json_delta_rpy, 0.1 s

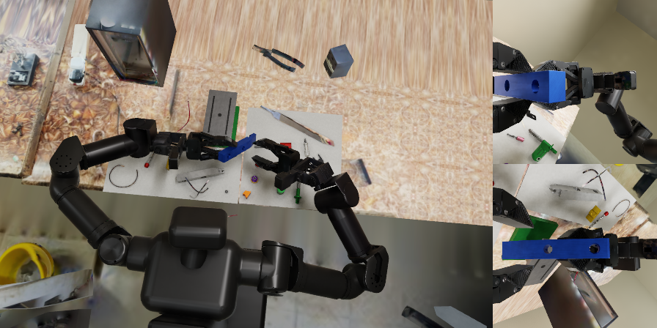R 394 -130 188, 37 83 -42, 70 5 71, 52. L 384 -54 198, 4 -100 0, -66 -3 -75, 32. Camera -20 -146 1445, 28 3 -96, 13 -99 0

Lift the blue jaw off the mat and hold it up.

{"right": {"position": {"x": 0.6, "y": 1.7, "z": 0.1}, "rotation": {"roll": 0.2, "pitch": -0.3, "yaw": 0.3}, "grip": 0.50}, "left": {"position": {"x": 0.3, "y": -1.1, "z": -0.2}, "rotation": {"roll": -0.3, "pitch": 0.2, "yaw": 0.1}, "grip": 0.00}}
